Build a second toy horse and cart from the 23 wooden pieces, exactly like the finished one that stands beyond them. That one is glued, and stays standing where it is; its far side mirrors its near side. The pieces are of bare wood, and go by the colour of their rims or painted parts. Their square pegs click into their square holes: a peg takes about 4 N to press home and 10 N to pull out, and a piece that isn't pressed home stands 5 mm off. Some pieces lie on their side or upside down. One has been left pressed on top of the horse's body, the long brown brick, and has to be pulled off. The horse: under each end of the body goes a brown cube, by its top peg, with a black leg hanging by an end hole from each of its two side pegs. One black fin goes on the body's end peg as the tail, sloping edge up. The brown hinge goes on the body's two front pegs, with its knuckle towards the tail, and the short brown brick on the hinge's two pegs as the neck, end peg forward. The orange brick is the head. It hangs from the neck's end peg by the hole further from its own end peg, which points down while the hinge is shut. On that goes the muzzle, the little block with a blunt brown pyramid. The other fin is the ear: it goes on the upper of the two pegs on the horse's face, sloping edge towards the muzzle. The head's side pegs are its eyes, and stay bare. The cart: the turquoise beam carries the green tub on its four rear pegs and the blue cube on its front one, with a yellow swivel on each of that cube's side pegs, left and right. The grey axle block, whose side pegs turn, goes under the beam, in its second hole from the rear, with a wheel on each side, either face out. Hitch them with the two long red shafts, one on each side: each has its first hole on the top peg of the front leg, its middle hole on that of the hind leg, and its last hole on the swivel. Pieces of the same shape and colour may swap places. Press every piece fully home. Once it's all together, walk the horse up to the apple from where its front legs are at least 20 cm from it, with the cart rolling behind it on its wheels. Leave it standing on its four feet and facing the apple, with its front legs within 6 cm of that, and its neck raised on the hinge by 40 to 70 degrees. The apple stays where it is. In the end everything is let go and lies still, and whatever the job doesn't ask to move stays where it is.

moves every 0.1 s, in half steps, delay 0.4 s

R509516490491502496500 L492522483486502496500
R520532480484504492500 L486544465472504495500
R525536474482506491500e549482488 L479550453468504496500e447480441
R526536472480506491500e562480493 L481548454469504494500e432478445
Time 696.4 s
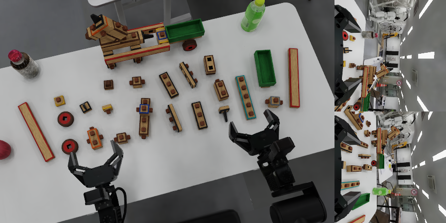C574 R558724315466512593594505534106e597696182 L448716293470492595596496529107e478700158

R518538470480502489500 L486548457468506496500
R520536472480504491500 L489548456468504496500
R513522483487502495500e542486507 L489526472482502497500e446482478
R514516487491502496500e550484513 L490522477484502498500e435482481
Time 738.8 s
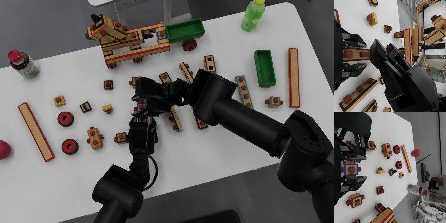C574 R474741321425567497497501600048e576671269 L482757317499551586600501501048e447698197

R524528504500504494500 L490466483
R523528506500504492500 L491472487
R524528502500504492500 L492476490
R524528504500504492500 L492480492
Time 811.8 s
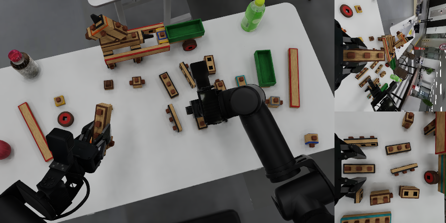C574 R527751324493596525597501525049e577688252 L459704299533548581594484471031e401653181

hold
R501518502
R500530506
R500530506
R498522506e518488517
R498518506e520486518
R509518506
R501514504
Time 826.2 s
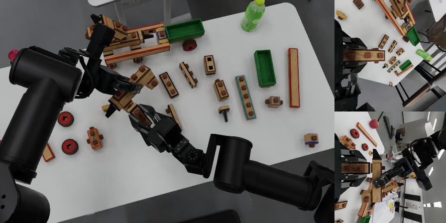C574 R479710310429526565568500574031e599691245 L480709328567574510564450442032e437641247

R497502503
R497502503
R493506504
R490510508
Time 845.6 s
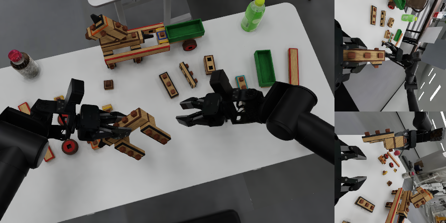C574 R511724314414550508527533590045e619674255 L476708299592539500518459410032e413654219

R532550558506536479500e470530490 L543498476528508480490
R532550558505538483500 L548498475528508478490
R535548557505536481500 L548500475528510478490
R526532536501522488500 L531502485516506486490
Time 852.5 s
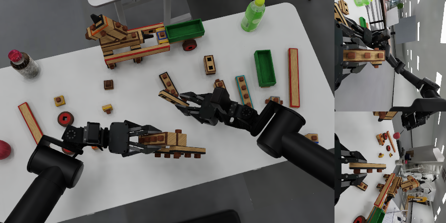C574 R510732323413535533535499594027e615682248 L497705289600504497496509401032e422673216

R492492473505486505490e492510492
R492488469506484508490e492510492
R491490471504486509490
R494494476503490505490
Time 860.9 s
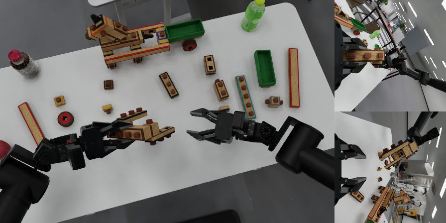C574 R517729307407529523522495597049e626679240 L478707296592524531517547414031e411665206

R483512508491514494500 L491510529527480515490e499510479
R483508510493514494500 L493512527527480515490e501512480
R481510508493514496500 L493514527527478515490
R480510511495514497500e478518496 L493514525527478517490
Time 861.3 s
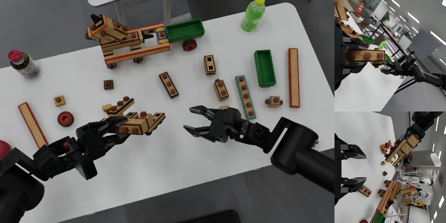C574 R516733311413535533535498594049e624680241 L474710301581528551522566428031e409664202

R481510510493514496500 L491512527527478517490
R481512508493514496500 L493512527527480515490
R481512508493514496500 L495514528527480515490
R480512511493514496500 L497514526525478517490
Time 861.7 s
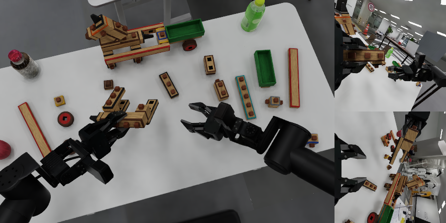C574 R515737316420542542547501588049e622682241 L473714307569526568522581446032e409666199

R482512514493514494500 L498514524525478515490
R482512514493514494500 L498514524527480515490
R480510513493514496500 L496518524527480517490
R482512514493516496500 L495520526527478517490
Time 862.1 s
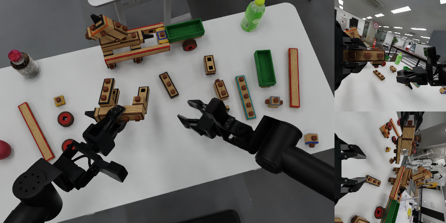C574 R514741321430549551560502580049e616685242 L470718314551519584516594469031e411669198

R482512514493516496500 L497516518518484511490
R480512513493514496500 L499512510509492506490
R480510513493514496500 L494502507505496503490
R481510516493514494500
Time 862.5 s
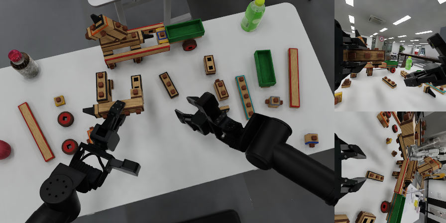C574 R513744325438555556569503573049e611687243 L469720318538508592508599488031e415674198

R481512516493516494500
R481512516493516496500
R480510511493514496500
R482508512495510497500
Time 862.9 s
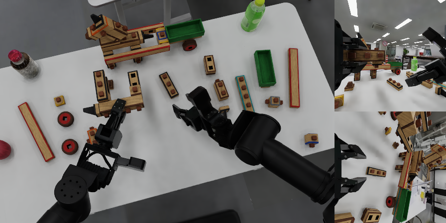C574 R512748329449562560578502563049e604689245 L469722320533504594504600495031e419678199

R481504510496508499500
R487502503
R485502500498502499500
R487506503496506499500
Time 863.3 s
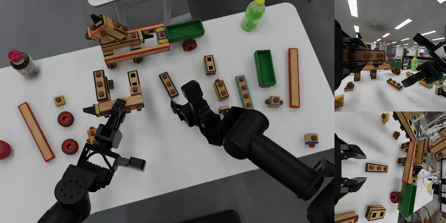C574 R511751334461568563585501552049e595691247 L469722320533503594504600495031e419678200

R484504506496508499500
R484504506496506499500
R485500502
R488496497
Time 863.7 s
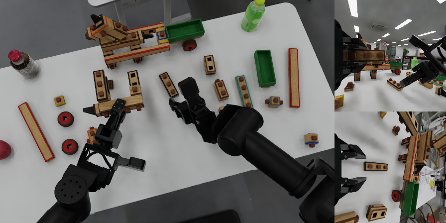C574 R511752335466570563588500548049e591691248 L469722320533503594504600495031e419678200

R491496496
R489498495
R489498495
R489498495
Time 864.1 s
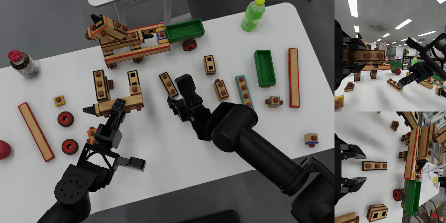C574 R510753337470571563590500544049e587691249 L469722320533503594504600495031e419678200

R491498496
R493498496
R497498497
hold
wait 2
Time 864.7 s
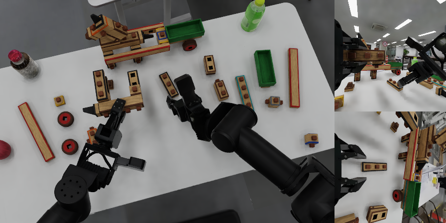C574 R509753337469571563590500544049e587691249 L469722320533503594504600495031e419678200

hold
R496512509
R491522518
R491520520
R491514518
R492510514
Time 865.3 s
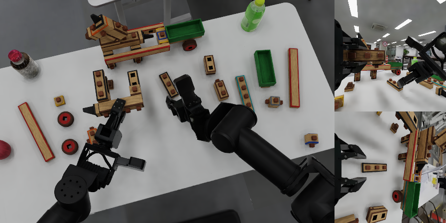C574 R508754337468571563589500545049e586691249 L469722320533503594504600495031e419678200

R493508513
R495508513e494488517
R495508511e495486519
R500508515
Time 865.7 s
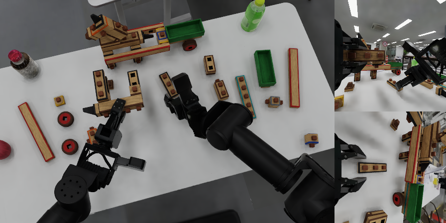C574 R507758340469571563589500545049e583690251 L469722320533503594504600495031e419678200

R501506513
R498502506502500501460
R499498504502500501460
R500500500500500500462
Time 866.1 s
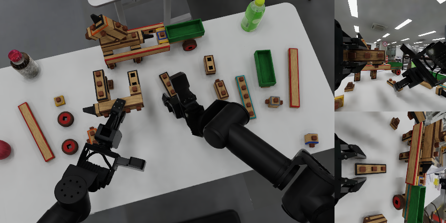C574 R505760341468571563589501545049e581688253 L469722320533503594504600495031e419678200

R500502500500500500470
R500502500500500500470
R500502500500500500470
R501502498
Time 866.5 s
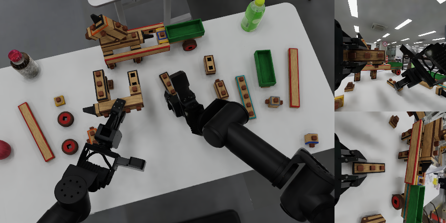C574 R505760343468570563589500545031e580688254 L469722320533503594504600495031e419678200

R501502498
R502502499
R502500499
R501476498
R500450500
R511428507501504504490
R523424508500508508490
R523442506500506506490
R530448504500508508490
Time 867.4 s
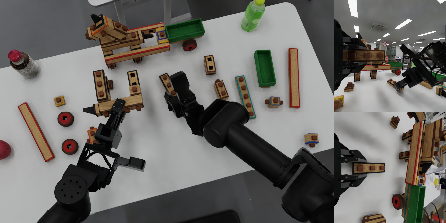C574 R505758341469571563589500545031e582688253 L469722320533503594504600495031e419678200

R539442500499512512490
R547436502501514513490
R531458502502508509490
R531458502502508507490
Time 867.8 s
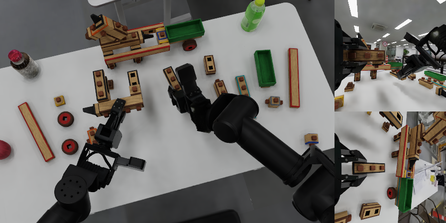C574 R509746342468571563591504541031e589688253 L469722320533503594504600495031e419678200

R537446499502512509490
R545432503503514511490
R531456502502508507490
R532458502503508505490
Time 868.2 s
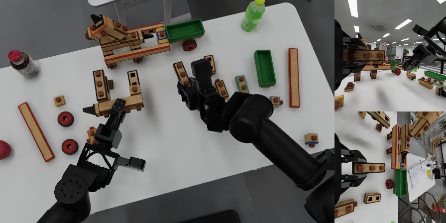C574 R516736341468569565593511534031e596688250 L469722320533503594504600495031e419678200

R539446500503512505490
R547434504507514506490
R528456503505508503490
R531456502505510503490 L506500502
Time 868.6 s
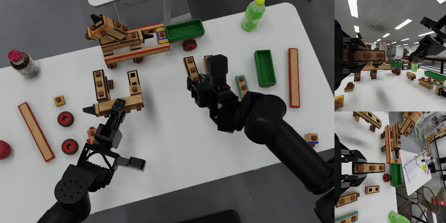C574 R523727341469567568595516527031e602689247 L469722320533503594504600495031e419678200

R539444500505512503490 L514500504501500502490
R536448503507510504490 L514500502
R522474504506508502490 L538502506501502504490
R512494501504506501490 L563502512502504507490
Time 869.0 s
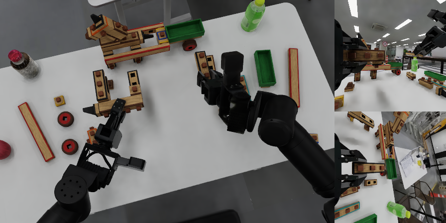C574 R530717341473564572596518520031e606689245 L469722321533503594504600495031e419678200

R510498503 L581498515504506507490
R508496502 L549498511503502505490
R505498505 L546500512503502505490
R501500504 L560500516504502507490
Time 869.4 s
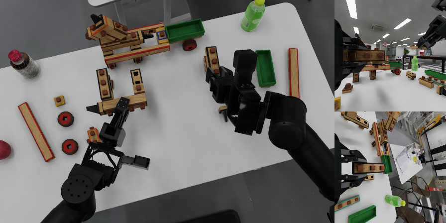C574 R536711341477562575597519515031e609689243 L474722322533503595501600497031e421680201

R499504504 L578498516504504507490
L549500509503504505490
L547500510503504505490
R499496502 L558500515504502509490
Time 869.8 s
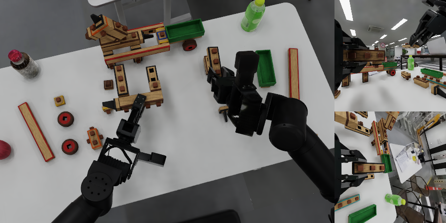C574 R536712341477561576597519514031e609689242 L485722325534502594496600500031e427683205

R499496502 L578498516504504509490
L549500511503504505490
L546500512503502505490
L554500514502502509490e541512517
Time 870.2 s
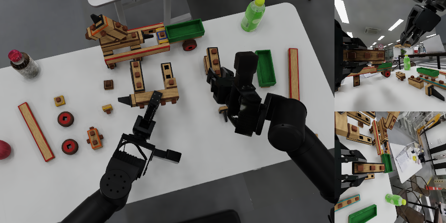C574 R536713341477561576597519514031e609689242 L499722328536501593490600503031e434686211

L567496511502504507490
L549500511503502505490
L537504508
L533500507501502504490
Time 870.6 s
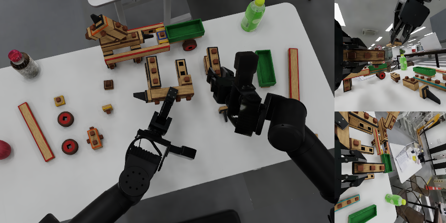C574 R536712341477561576597519514031e609689242 L508722330537501593486599505031e440688215

L525498507
L521498506501502502490
L517500505
L515500504501502502490
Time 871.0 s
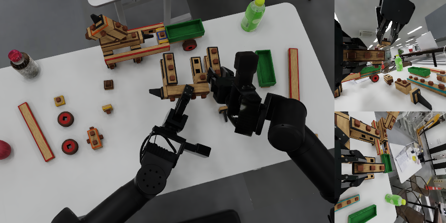C574 R536712341477561576597519514031e609689242 L518722332539501592483598506031e448690218

L515498504
L515498504503500503490
L515498504
L510500503
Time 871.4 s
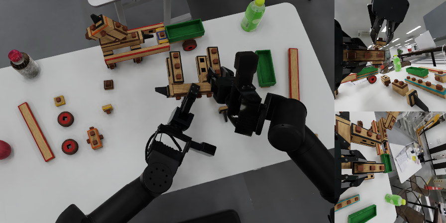C574 R536712341477561576597519514031e609689242 L522722333539501592482598507031e451690220

hold
hold
hold
hold
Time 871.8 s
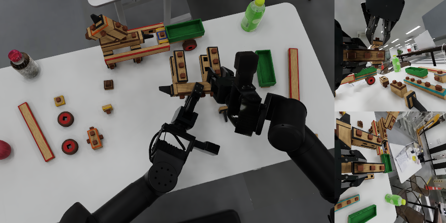C574 R536712341477561576597519514031e609689242 L525722333539500592481598508031e453690221

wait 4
R499500502
R498506501
R497510503
R498510501
R500504500
hold
hold
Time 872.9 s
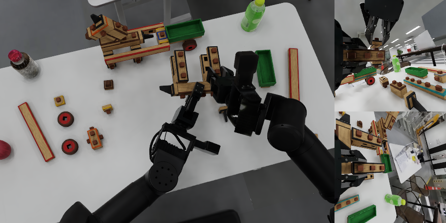C574 R536713341477560576597519514031e609689242 L525722333540500592480598509031e453690221

R500504500
R500506500
R500508500
R498508499
R498508499
R498508499
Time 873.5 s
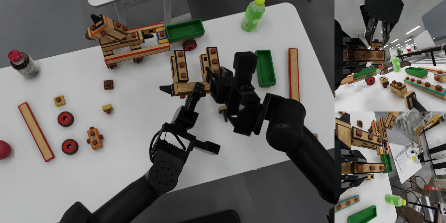C574 R536713342477560576597519514031e609689242 L525722333540500592480598509031e453690221

R498512499
R498516499498500499490
R499520498
R496520499496500499490
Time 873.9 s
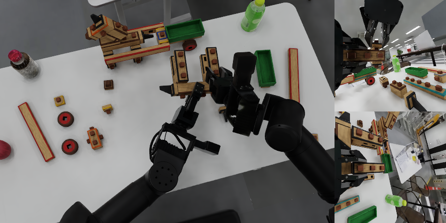C574 R536714342477560576597519514031e608689242 L525722333540500592480598509031e453690221

R497522497
R497524497 L502496499
R497524497499496498490 L502496499
R497528495499494496490 L505496497
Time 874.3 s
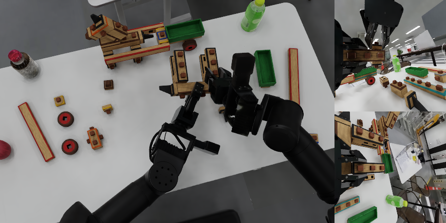C574 R535716342477561576597519514031e608690242 L525722334539500592480598508031e453690221

R502524494493500496490 L507492498
R505520495488508497490 L509490498
R503516497494504500490 L508488500
R501516496498496506490 L508488500
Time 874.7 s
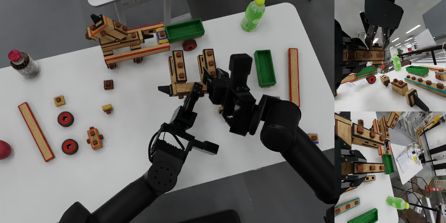C574 R534718342476560576597519516031e607690242 L524723334539501592479598507031e453690221

R507506496501498502490 L508490500
R512494495501502496490 L511490499
R511484497503502495490 L508492500
R511478499
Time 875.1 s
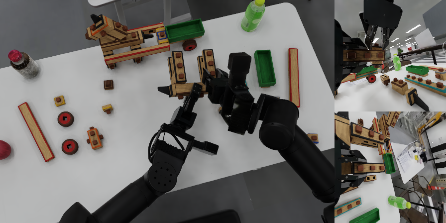C574 R533719342475561575597522514031e606690242 L523723334538501592479598507032e453690221

R507488498 L498504499
R501496498 L494510498
L492512500
L492512500
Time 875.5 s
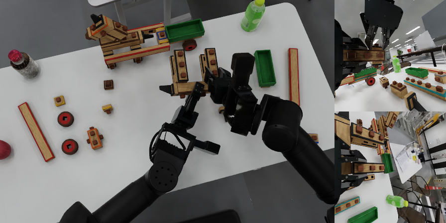C574 R535716342477560576597520513031e608690241 L525721334540499592480598509032e453690221

L492512500
L494510500
L494510500
L494510500
L494508500
L494506498
L496506499
L496506501
L496506501
L496506501
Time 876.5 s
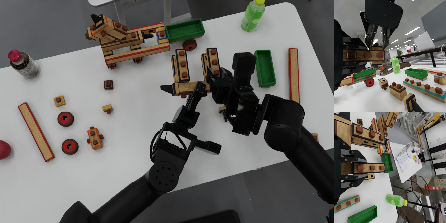C574 R536715342477561576597519514031e609689241 L526721333540499592481598510032e453690221

L496506501
L496506501
L496506501
L496506501
L496506501
L496506501
R500500500500500500520 L498502499
R500500500500500500520 L500500500500500500490
R507486481500500500516
R516482461 L506484502
R543490462499504496500 L508484502
R567506472501510496500 L508484502
R553514485499508498500 L508484502
R553524493499508498500 L508484500
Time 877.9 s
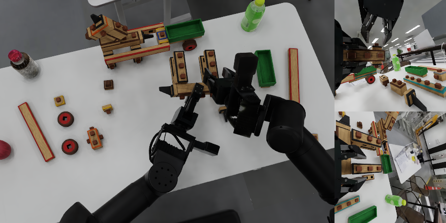C574 R536712340476560577597520514048e610689240 L525723333539501592480598508032e453690221

R566526501501510496500 L508486500
R579534500499512496500 L504490499500504500490
R552526499499508498500 L502494501e492492506
R552528499499508496500 L505494487496510501490
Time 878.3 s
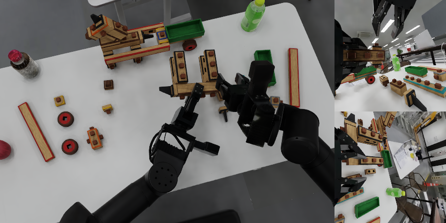C574 R545710336480559578598520510049e617689235 L525723333540501592480598508032e453690221

R564534502501510496500 L515494473491518502490
R578540502502512494500 L516492469489522503490
R554534498499508496500 L509492480493514502490
R550538499497506495500 L509492480493514502490
